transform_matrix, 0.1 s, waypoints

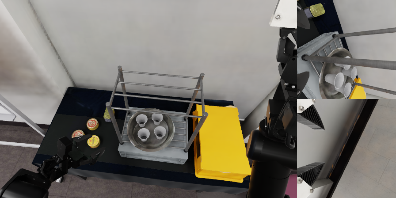R 467 -247 1028, 37 2 93, -35 -92 16, 83. L 424 269 281, 75 -47 -47, -53 -85 0, 83. Camera 152 3 1051, 57 7 -82, 12 -99 0
right matrix: -0.860 -0.353 0.369 0.467 0.387 -0.922 0.019 -0.247 0.334 0.159 0.929 1.028; gripper: 0.083
left matrix: 0.401 -0.530 0.747 0.424 -0.250 -0.848 -0.468 0.269 0.881 0.001 -0.473 0.281; gripper: 0.083

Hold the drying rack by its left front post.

left matrix: 0.399 -0.531 0.748 0.441 -0.248 -0.848 -0.469 0.251 0.883 0.002 -0.470 0.299; gripper: 0.043
